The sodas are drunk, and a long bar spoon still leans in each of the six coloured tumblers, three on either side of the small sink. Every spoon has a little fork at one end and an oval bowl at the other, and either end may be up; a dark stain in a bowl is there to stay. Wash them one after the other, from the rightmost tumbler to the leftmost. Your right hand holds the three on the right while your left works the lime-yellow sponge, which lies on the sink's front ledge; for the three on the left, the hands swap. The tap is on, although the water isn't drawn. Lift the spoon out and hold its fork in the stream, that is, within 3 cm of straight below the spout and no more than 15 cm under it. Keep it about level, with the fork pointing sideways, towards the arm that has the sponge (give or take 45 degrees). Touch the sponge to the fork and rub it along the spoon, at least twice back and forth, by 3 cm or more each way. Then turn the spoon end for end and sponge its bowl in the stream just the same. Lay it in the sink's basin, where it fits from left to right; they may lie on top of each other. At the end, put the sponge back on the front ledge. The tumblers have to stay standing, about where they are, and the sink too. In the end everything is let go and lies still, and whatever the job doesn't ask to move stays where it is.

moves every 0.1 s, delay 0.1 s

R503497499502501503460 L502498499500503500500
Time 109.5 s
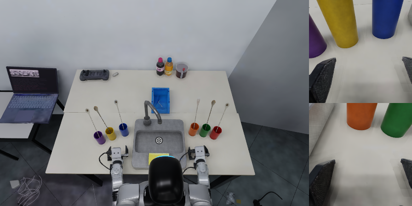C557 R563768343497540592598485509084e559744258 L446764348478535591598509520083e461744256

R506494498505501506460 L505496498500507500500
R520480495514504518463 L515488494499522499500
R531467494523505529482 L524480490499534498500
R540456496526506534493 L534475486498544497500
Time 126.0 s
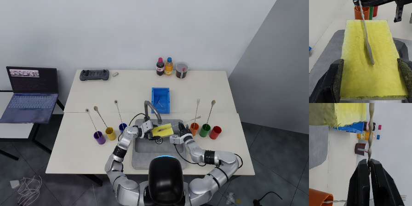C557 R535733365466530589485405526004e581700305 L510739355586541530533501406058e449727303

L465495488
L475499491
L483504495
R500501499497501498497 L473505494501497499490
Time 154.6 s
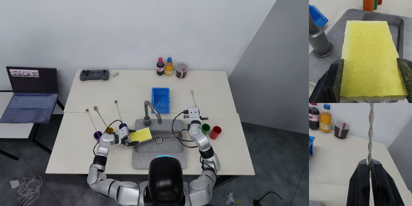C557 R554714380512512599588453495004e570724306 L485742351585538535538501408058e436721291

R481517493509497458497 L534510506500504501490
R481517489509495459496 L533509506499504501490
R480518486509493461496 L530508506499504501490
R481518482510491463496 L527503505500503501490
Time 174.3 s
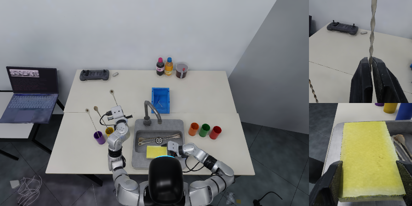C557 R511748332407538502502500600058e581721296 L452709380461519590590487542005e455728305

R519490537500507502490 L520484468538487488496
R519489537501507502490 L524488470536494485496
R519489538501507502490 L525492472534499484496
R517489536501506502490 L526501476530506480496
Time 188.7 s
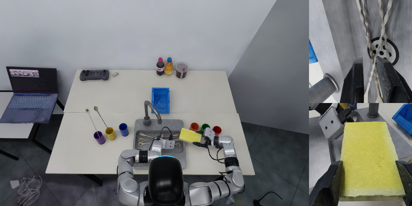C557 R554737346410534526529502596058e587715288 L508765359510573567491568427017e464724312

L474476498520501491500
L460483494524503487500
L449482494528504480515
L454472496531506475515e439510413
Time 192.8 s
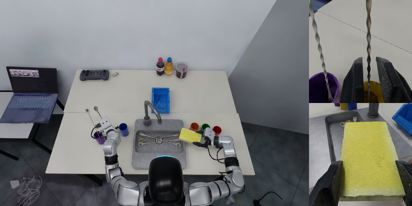C557 R554737346410533526529502596058e587715288 L424743374444547568578502563011e450734297

L497498500
L497498500
L498498500
L498494500
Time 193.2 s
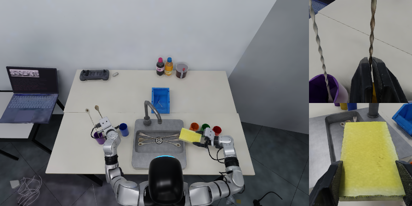C557 R554737346410533526529502596058e587715288 L424742374443546569578502563004e450733297

L498489501502500501496
L498469502506500503496
L498449503510500506496
L498434503509500506496
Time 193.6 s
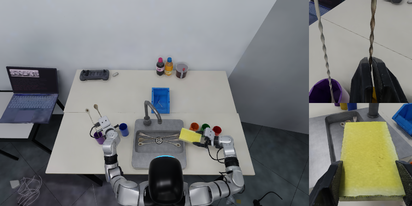C557 R554737346410533526529502596058e587715288 L423733375441539571577501563004e450731299

R499500500 L499431502507500504496
R493501501500499500490 L499444500503500502496
R487502502500498499490 L500460498
R477505504500497499490 L505479495503498500496
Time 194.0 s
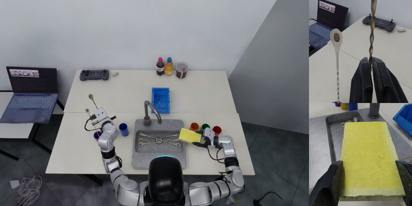C557 R553737346409533526528501596058e587716288 L423710376440531573577500564004e450724306

R469509505500496499490 L511490494509496500496
R465510505500495499490 L523492490522494500496e514530488
R465510505500495499490 L530487486532491500496e519539481
R465510505499496499490 L539484483538493498496
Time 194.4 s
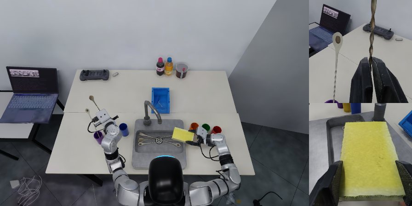C557 R542739348408533522523500597058e584718292 L428709373434518573572487568004e454729303

R465511505499496499490 L542481482542496497496
R465510505500495498490 L542486482541501494496
R465510505500495498490 L544490483539507492496
R467509505500496498490 L545499485534514486496
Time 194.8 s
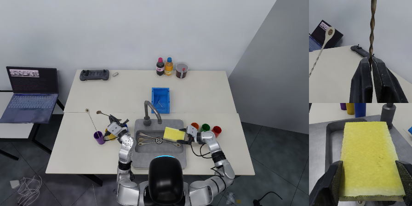C557 R530741351407533517518500598058e580721297 L443705367434490574568451555004e464742292

R469509505500496499490 L545506487530520482496
R473505505500497498490 L545516489524526476496
R476501504 L545523491520531471496
R485500502e494499507 L531515495512523479496e510504478
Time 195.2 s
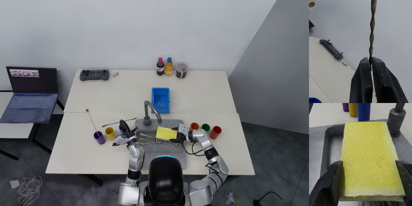C557 R521742353407533515516500599058e576723301 L458711363452483586560422518004e472747280

R483496501 L531520496507525475496
R479492502 L538529496504533470496
R480492501 L539535495500535466496
R485495499 L537529496498532468496
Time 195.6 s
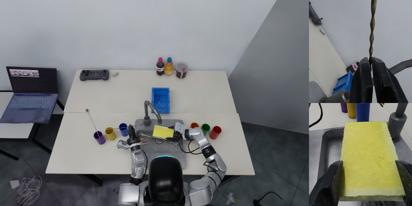C557 R516741354407535515516500599058e574722303 L469722362477490597533406498004e473748271

R490497499 L527518497498522478496
R492497499 L519510498498514487496
R493497498 L511503499500507494496
R494497498 L507501498500504497496
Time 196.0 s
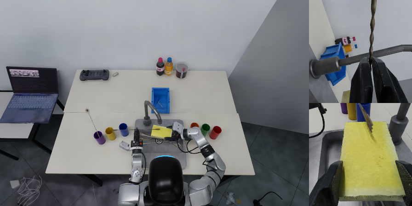C557 R515741354407535515516500599058e573722304 L475727362495495600514401496005e471748268

R494498498 L505501498
R496499499 L505501498
R497499500 L504500499
L504500499
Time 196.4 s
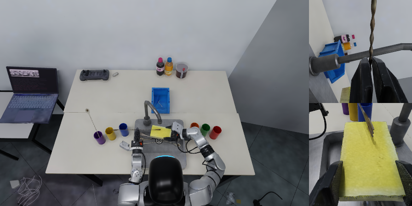C557 R514740354407535514514500599058e573722305 L476727361496495600513401496005e471748267

L504500499
L503500499
hold
hold
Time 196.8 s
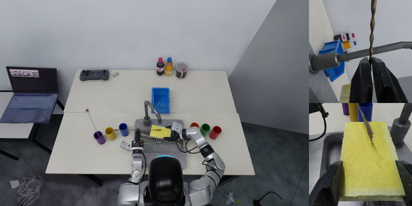C557 R514740354407534513514500599057e573722305 L477727361497495600513401496005e471748267

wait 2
R493495500
R486490499
R480487497
R479487496
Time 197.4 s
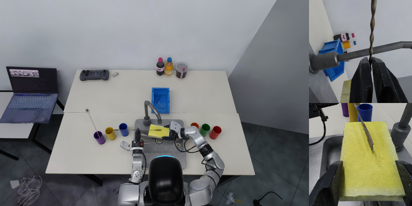C557 R511738354407535514515499599057e572722306 L477727361497495600513401496005e471748267

R500492498
R520495500
R534496502
R538496504
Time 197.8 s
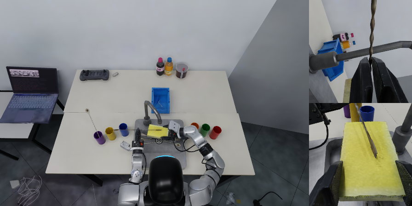C557 R514736353408536513514500599057e573720306 L477727361497495600513401495005e471748267

R512495502
R485495500
R467496498
R462497497
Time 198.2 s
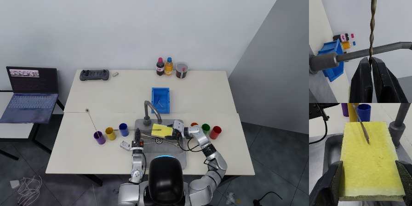C557 R513736354407535514515500599057e574720305 L476727361496495600513401495005e471748267

R489497499
R517497500
R534497502
R538495504
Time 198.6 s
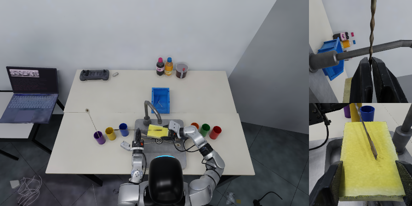C557 R514737353408536513514500599057e573720306 L477727361498495600513401495004e471748267

R511495503
R485495501
R468496499
R463497497
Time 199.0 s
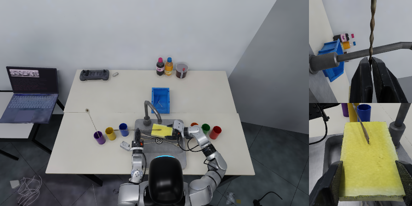C557 R513736354407535514515501599057e574720305 L476727361496495600513401495004e471748267

R489497498e493506502
R516497500e505502494
R535496504
R540495506
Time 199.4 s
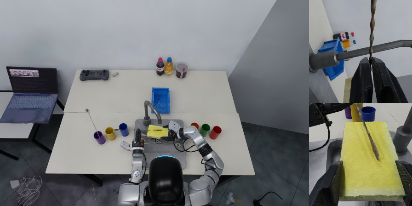C557 R513736353407536512514502599057e573722305 L477727361498495600513401495004e471748267

R532500503 L499498498501500501496
R523504500 L500496497502502502496
R524513496 L501489493506505507496
R530519494 L503483489510508511496
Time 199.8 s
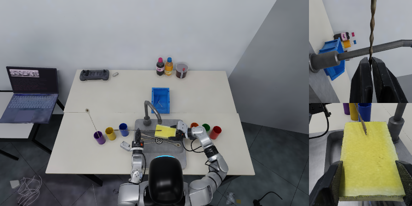C557 R522738352407534513514501599057e576721302 L477727360500494600517402494004e468748266

R524515496 L504479488512508525496
R514506499 L505477488513506537496
R507501500 L504479491514502550496
R505502500 L504482493515499556496
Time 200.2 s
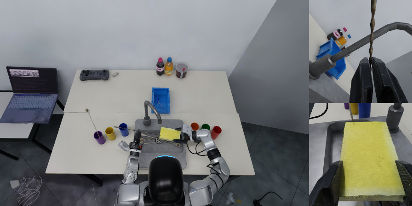C557 R527742351407534513514500599057e578723299 L480720356513484598553418479004e458745265

R505502500 L502489499514495558496
R504501500 L501492502513493557496
R504501500 L499496505512492556496
R503501500 L499497506512492556496
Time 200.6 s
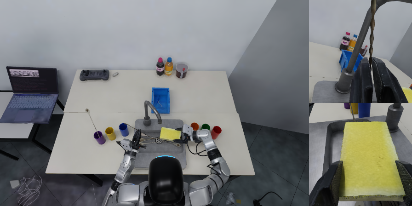C557 R528742351407534514514500599057e578723299 L482719356521482596594476475004e447739268

R502501500 L499498506512494556496
L498498506513494556496
L498498507514496556496e481478514
L498498508515497555496e483478515
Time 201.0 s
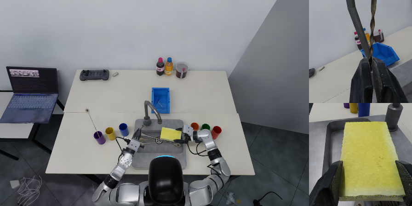C557 R528742351407534514515500599057e578723299 L484721358529486595587546480004e439731274

L496503512512496554496
L495508515509495553496
R494499501 L493513518504494552496
R488498502 L491517520501494551496
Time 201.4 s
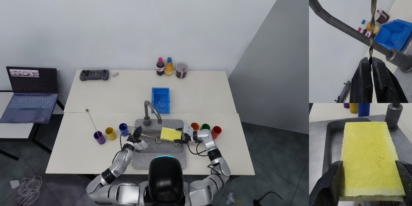C557 R528742351407534514515500599057e577723300 L484725362534497594540591488004e435724282

R471495504 L490518520498494544496
R456493506 L489519520496494537496
R461495505 L488514515496493523496
R473498503 L489507511497494512496
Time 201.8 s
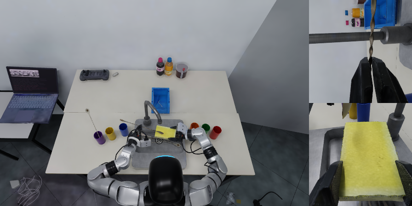C557 R517740354407533514515499599057e574723302 L483734368529516594496599484004e435719291

R486500500 L492499507499495504496
R492500499 L494492507502497502496
R495500499 L495489506504498500496
R495499499 L495489506504498500496
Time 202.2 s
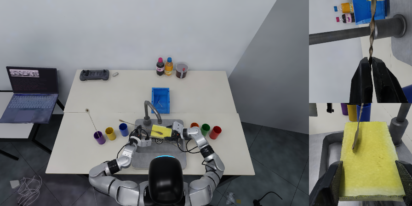C557 R515740354407534514515500599057e572723304 L482737368526521594493598480004e436719293

R495499499 L495488506504498500496
R496499499 L495488506504498500496
R497499499 L496490505503499500496
R498499499 L497493503
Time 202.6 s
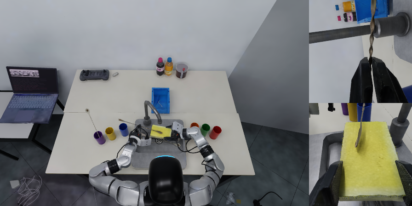C557 R514740354407534514515500599057e572723304 L481735369525519595493598482004e436719293

L498496501
L499498501
hold
hold
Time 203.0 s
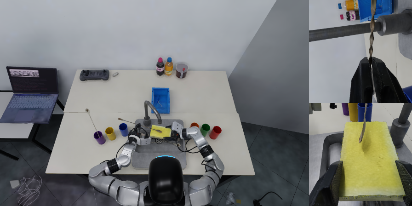C557 R514740354407534513514500599057e572723305 L481734370525518595493598483004e436718293

hold
hold
R493496500
R487492500
R483490500
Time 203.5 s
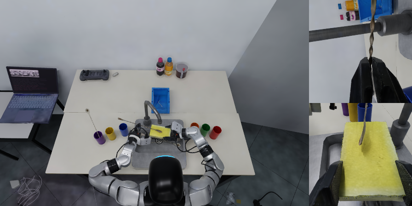C557 R512738354407535514514499599057e572723305 L481734370525518595493598483004e436718293

R483490499
R502493495
R521496492
R533496490
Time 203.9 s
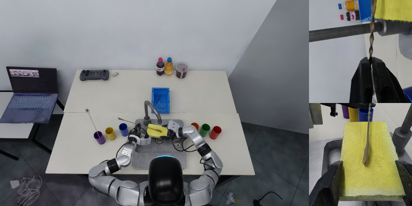C557 R512737353408537514515500599057e572722305 L481734370525518595493598483004e436718293

R535494491501500503490
R509494497501499503490
R483494505501499503490
R467496509
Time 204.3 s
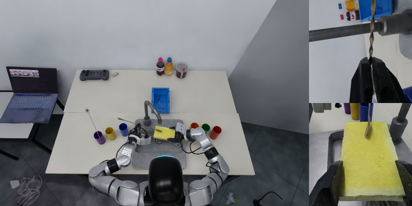C557 R516736351407535513514500599057e575722303 L480733370524517596493598484004e436718293

R466499510 L501502499
R493500503 L501502499
R519500497 L501502499
R535498493
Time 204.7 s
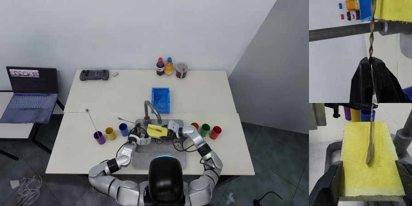C557 R512737353408536513514500599057e572722305 L481734370525518595493598483004e436718293

R535495491
R508494497
R483494504
R467496509
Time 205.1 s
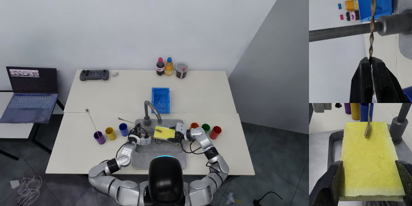C557 R516736351407535513514500599057e575722303 L480734370524517595493598484004e436718293

R466499510 L501501499
R492499504 L502501499
R519500497 L502501499
R535498493
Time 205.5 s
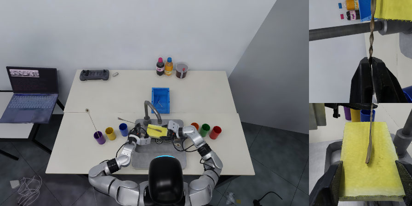C557 R512737353408536513514500599057e572722305 L481734370525518595493598483004e436718293

R535495491
R525498493
R517503496501501503490
R528503497500503502490 L503501500499500500496
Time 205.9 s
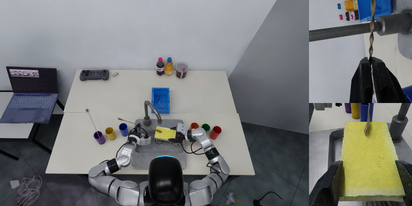C557 R521738350407535513514500599057e578721299 L481734370525519595493598483004e436718293

R544502497500506501490 L505503500498500501496
R557497496500508501490e518496475 L513509499492500502496
R560493495500508502490e516495475 L520514498488501503496
R561491496501508501490 L527522496482500504496
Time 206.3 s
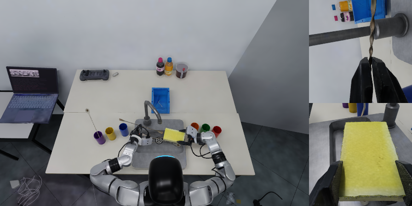C557 R538739347408535519521502598057e583720293 L485738369525527593491596474004e439719297

R559492496501507500490 L528528494480499505496
R541494497501505501490 L528534492478496505496
R526495499501504502490 L526538489477495505496
R513497499 L527541487477493505496
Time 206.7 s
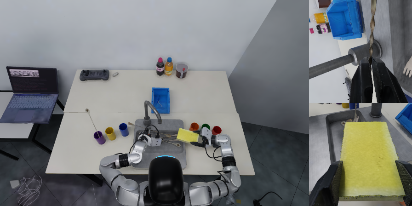C557 R552738346409535525527501596057e586719288 L497750365522552582487585449004e449722306

R509498499 L526543486478491505496
R506499499 L524539487481491505496
R506500499 L518534489483490504496
R505500499 L509522494489493503496
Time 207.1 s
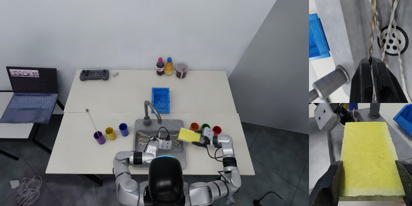C557 R553737346409534525527501596057e586718288 L507765358513572568490569429004e462724312

R505500499e504493498 L504512498494496502496
R503499499e503493499 L500503501499498502514
L502500501500500501514
L502498502501501500510
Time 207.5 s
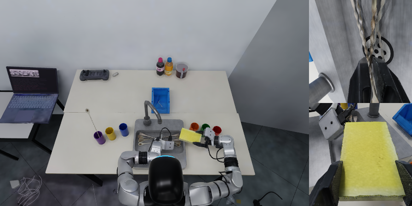C557 R554737346409534526528501596057e587717288 L508768357509576564492565424015e467726313

L502498502
L502498502
L501498502
L501498501
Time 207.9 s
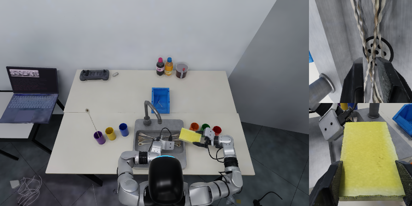C557 R554737346409533526528501596057e587717288 L508768357509576565491565425017e467726313

L501498501
L501499501
hold
hold
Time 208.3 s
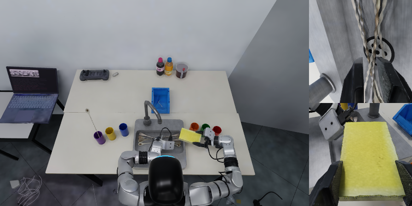C557 R554737346409534526528501596057e587717288 L508768358509576565491566425017e467725313

L501495500501500500500
L500490500503500500500
L496482500507500499500
L491476500512501498500
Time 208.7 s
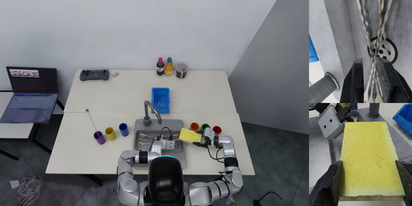C557 R554737346409534526528501596057e587717288 L508765358510573568491568427017e464725312

L472479501518503494500
L458485501522505490500
L446486501525506485515e431520431
L450479504528508480515e440507422
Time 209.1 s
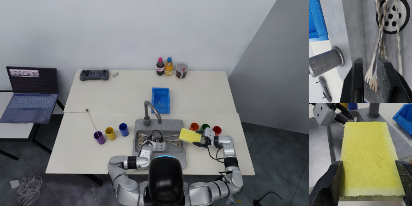C557 R554737346409534526528501596057e587717288 L491762359515557581498582443024e449726300

L449473507526504477508
L449469508523501474500
L445471507516495471500
L441474505511490469500
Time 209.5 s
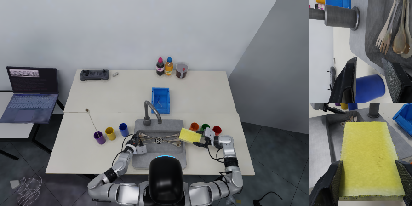C557 R554737346409534526528501596057e587717288 L471755360526530592522591464031e434724278

L440474504505483467500
L437475502500478465500
L437475500496471462500
L437476499493467460500
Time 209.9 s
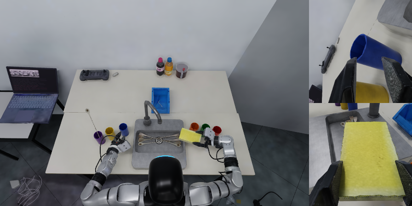C557 R554737346409534526528501596057e587717288 L449747362511520597564574478031e431720271

L438476497491461457500
L439477495490456454500
L445481493492455454500
L451485492494456455500
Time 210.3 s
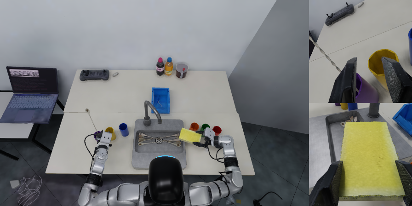C557 R554737346409534526528501596057e587717288 L425738362474532591594529517031e431719270

L467493492495468468500
L479500491495480480500
L490504493496491491500
L495503496498497496500e502504501
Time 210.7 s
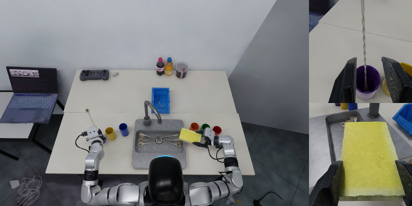C557 R554737346409534526528501596057e587717288 L415736360459545579589502545031e432721274

L498502497e501503500
L498501497
L498500498
L499500498
